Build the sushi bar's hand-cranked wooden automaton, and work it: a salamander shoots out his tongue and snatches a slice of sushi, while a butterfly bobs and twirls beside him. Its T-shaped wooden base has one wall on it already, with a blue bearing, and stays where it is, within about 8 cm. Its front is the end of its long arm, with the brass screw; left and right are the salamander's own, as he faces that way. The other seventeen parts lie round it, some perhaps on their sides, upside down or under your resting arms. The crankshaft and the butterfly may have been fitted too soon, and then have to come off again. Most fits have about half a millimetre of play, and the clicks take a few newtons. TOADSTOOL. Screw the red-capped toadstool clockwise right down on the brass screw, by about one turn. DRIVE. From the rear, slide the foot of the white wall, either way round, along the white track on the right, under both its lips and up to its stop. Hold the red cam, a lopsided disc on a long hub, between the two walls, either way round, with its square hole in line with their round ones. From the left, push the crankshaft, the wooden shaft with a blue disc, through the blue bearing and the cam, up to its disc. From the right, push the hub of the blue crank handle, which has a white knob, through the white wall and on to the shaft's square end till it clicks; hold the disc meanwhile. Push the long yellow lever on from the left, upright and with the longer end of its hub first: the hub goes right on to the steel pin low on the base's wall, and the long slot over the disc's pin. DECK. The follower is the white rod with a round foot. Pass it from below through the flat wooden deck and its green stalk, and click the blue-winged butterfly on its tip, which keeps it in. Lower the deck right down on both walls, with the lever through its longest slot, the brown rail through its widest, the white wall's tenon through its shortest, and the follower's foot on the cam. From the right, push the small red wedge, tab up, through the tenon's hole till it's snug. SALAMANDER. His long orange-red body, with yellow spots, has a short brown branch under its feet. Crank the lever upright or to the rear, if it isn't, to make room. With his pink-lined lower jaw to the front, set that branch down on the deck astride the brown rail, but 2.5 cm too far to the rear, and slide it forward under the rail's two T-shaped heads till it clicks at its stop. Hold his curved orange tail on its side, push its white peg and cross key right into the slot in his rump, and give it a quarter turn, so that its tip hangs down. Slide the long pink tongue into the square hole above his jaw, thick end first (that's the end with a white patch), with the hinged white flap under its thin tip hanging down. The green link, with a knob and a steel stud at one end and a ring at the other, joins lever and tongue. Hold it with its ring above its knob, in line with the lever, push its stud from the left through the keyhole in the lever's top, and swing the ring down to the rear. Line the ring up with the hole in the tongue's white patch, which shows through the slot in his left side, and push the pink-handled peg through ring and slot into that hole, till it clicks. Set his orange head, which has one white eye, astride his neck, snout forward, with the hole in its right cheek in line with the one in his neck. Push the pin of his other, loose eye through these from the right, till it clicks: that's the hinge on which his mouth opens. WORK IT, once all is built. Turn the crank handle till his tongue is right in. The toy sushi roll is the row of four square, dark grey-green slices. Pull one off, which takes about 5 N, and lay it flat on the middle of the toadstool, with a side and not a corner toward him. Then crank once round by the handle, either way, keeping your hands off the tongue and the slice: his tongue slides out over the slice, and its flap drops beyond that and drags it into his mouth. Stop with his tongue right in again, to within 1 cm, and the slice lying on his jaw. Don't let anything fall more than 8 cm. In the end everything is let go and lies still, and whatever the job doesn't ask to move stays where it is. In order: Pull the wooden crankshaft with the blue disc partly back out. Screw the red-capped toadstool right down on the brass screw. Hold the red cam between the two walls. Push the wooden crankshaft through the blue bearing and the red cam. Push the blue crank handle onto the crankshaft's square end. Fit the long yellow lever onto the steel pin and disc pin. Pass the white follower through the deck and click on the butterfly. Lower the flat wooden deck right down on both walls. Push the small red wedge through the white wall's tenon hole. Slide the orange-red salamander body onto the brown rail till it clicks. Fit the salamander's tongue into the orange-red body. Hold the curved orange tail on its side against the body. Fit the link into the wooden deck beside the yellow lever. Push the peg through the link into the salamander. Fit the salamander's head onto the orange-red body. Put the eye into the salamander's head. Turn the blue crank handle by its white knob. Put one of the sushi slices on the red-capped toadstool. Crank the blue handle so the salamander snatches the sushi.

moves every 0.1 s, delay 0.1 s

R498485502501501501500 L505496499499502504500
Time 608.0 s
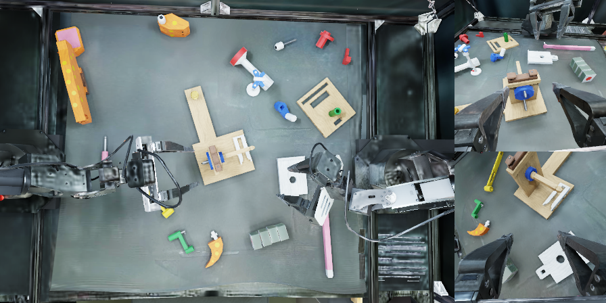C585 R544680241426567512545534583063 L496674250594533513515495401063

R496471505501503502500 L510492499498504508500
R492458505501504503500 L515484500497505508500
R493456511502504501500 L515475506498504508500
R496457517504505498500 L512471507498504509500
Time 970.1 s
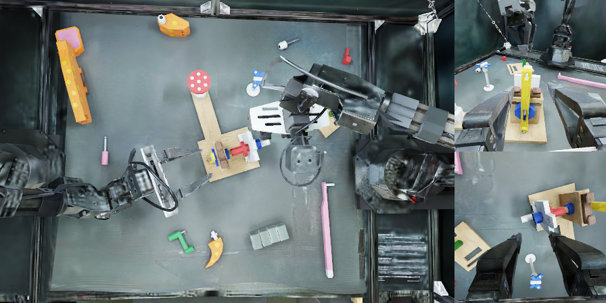C585 R537670266491595469401488494038 L502668253593503538538489408049

R507510504486508500500 L507448514499494487500
R506510504489507499500 L506460511500495490500
R505511504489507499500 L504460514500495490500
R504511504488508500500 L503455515499493489500
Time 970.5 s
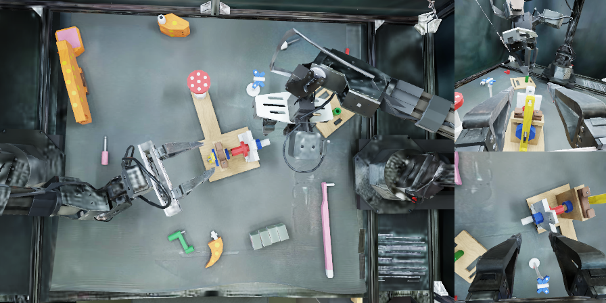C585 R538670267485590459401485503038 L503656256590494542541484410049

R504511506486509500500 L501450519499492488500
R504510505489507500500 L502460514499494491500
R504511505489507500500 L500461516499493491500
R503511506488508501500 L498456519499492490500
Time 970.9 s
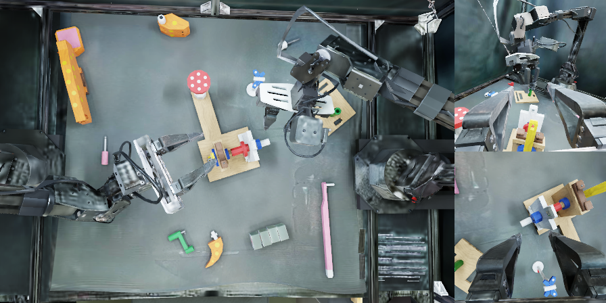C585 R538671270479585451402483513038 L503645260586487549546478414049

R503511508486510501500 L496451523499490489500
R502510506489508500500 L498462518499492492500
R503510507489508501500 L496462520498491492500
R502510508488508502500 L494460523498490492500
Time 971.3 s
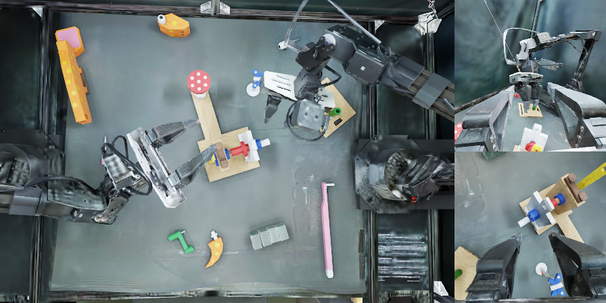C585 R538672273472578445404482523038 L501635265580481557552473419049

R502510512487510503500 L491454527498488490500
R502510508489508501500 L494464520498491492500
R502510509489509501500 L492466522498489493500
R502510512487510503500 L489464526497487494500
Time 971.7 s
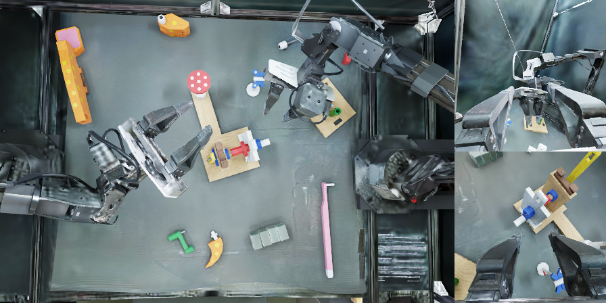C585 R538673277463571440408481534038 L499625272571478567559467426049

R503510515487511503500 L487462529496486494500
R503510520486513504500 L484463531494484495500
R503511522485515506500 L482465534493482496500
R504511516487512504500 L486472526494486496500
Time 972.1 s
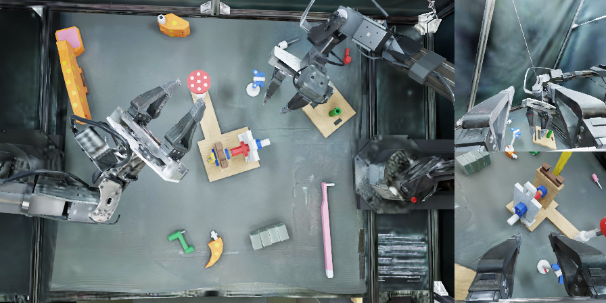C585 R537674284450561438415480549038 L494616281557480580570462440049

R505512520487513504500 L486477525493486498500
R505512524486515506500 L484480527491484501500
R507514532484518507500 L483484528489483503500
R509515535484519508500 L484489527487483504500
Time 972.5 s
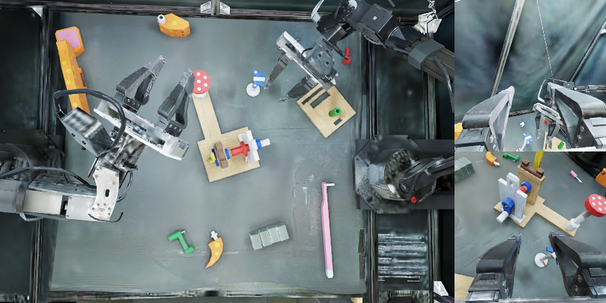C585 R538677294436549441426481565038 L488613289542491590581459458049

R512519534484519507500 L487496522486485506500
R514521534484519507500 L490500519485486507500
R510517522488514504500 L495499512490491504500
R509525514488510501500 L498500509491494504500
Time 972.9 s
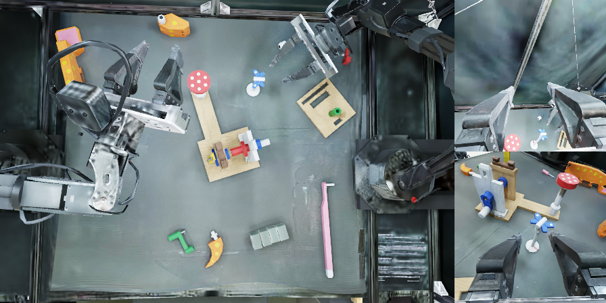C585 R542681306421535450443486581038 L484614295526509596590461479049

R508534510487508500500 L500501508490495505500
R509539509486508499500 L500501508489495505500
R498534501488507499500 L502503506487495506500
R484530491491505499500 L505506504485495508500
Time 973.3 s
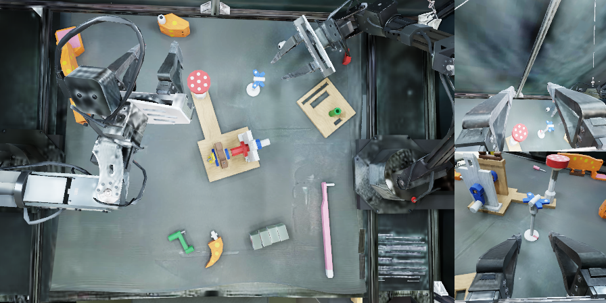C585 R543692309417530453450496586038 L483618296519525595594467490049

R485520489494502499500 L510509500482497509500
R491512488495500499500 L514510499481499509500
R499507493496500500500 L521513496481501509500
R501506495496501500500 L527514493481503508500
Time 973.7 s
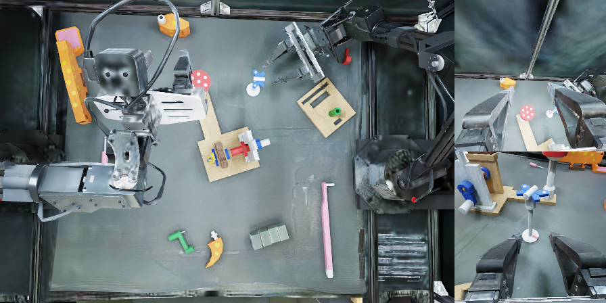C585 R539695307417530453450499587038 L487624293512549587598480498049

R501505496497501500500 L532515493485503506500
R502505495497501500500 L534515495488503504500
R502504496 L535516496490504503500
R501502497 L534516499493503502500
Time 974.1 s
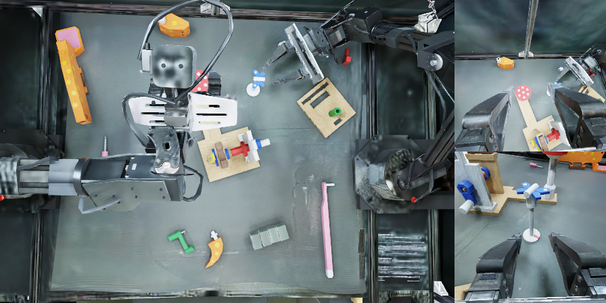C585 R539697307417529453451500587038 L498633289510564576599490496049

L534516501496502501500
L534516503497502500500
L524508504
L522509506500500499500
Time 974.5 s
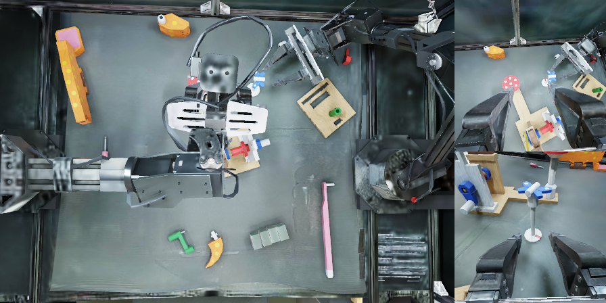C585 R539697306416528453451501587038 L509643287508569572600494494049

L526513507
L529518507501501499500
L521510507
L520510508501500498500
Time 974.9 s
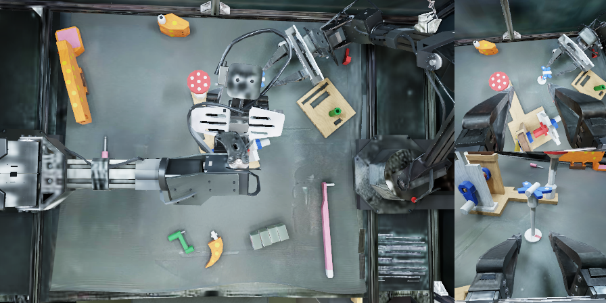C585 R539697306416528453451501587038 L516652287506570572600497494049

L522514508
L525521508501500499500
L519511508
L517511510502500497500
